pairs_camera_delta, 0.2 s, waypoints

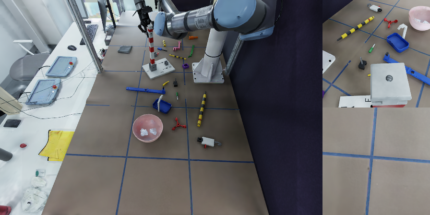R -56 -1132 1806, -1 61 79, -4 -79 61, 87. L -88 -552 1223, 30 90 32, -89 38 -26, 29. Camera 1016, -2 -58 -82

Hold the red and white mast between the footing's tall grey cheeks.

L: position x=+1 y=+4 z=+3 rotation rx=-0.1 ry=+0.1 rz=-0.1 grip=-29
